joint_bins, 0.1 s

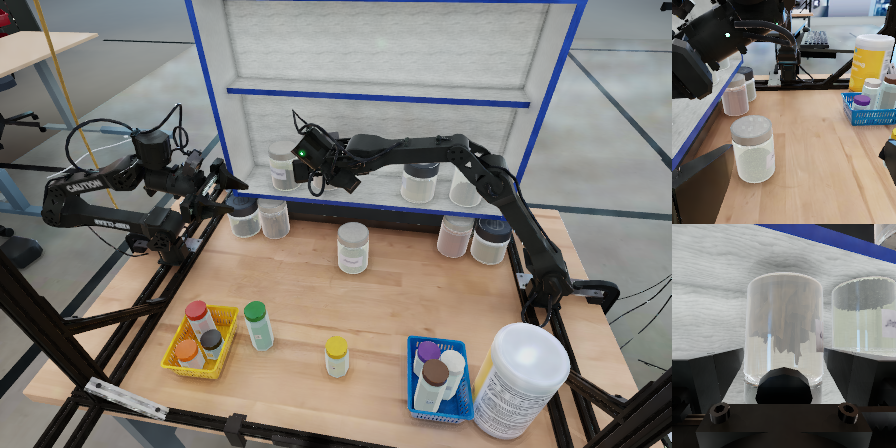R joints -5 130 119 -38 55 43, 190 73 235, 86 29 -42, -33 94 -1, 77. L joints 5 9 23 -24 5 1, -1 239 257, -1 -98 -18, -100 1 1, 79. Camera -604 -89 740, 74 14 -66, 16 -99 -2

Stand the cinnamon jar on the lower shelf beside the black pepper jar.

127 128 124 133 127 127 183 128 128 128 128 128 128 255
